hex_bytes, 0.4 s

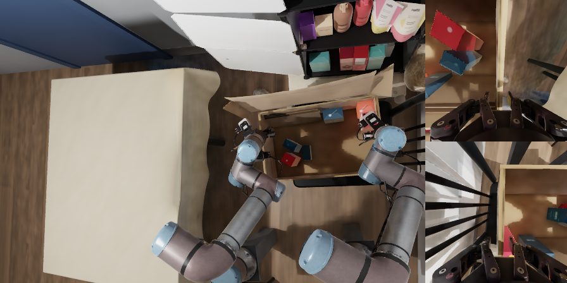R 138 1456 108, -1 99 15, -100 0 -10, 48. L -338 1457 132, -4 94 35, -100 -1 -9, 49. Camera 1659, -37 93 5, 93 37 0

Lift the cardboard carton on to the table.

80580083C800800800D208057FA83D7F9807806D33
